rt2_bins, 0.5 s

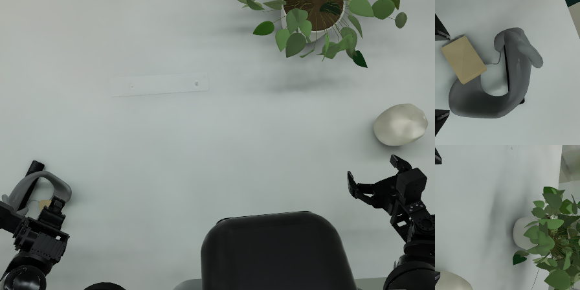R 264 -318 191, 80 24 -55, 28 -96 -2, 107. L 192 481 116, 33 27 -91, 81 -57 12, 78. Camera 167 51 1186, 16 -1 -99, -7 -100 0

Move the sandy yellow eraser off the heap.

0 128 128 128 128 128 128 0 114 137 117 145 119 57 59
